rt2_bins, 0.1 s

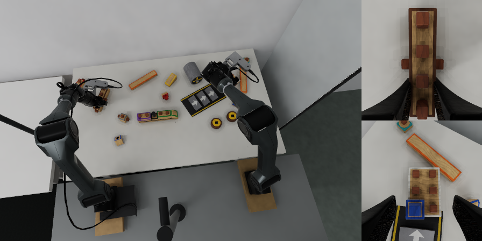R 467 -259 103, 27 -43 -86, -84 -54 0, 81. L 435 375 27, 26 -7 -96, -31 -95 -1, 31. Camera -46 -5 908, 37 -2 -93, -9 -100 -2

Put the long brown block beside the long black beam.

0 128 128 128 128 128 128 35 128 128 128 128 128 128 255
